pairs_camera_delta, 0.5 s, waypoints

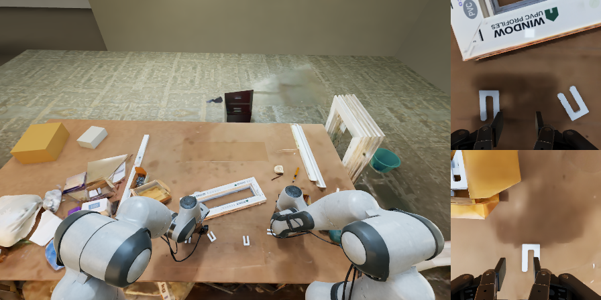R 279 413 1111, -2 68 73, -11 72 -68, 39. L -156 456 1079, -1 69 72, 100 -3 5, 44. Camera 1151, 2 -69 -73

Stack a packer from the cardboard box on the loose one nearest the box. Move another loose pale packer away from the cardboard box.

R: position x=+78 y=-79 z=+0 rotation rx=-0.3 ry=-2.3 rz=-1.8 grip=-1 | L: position x=+140 y=+11 z=+5 rotation rx=+0.1 ry=-0.1 rz=+0.1 grip=+1
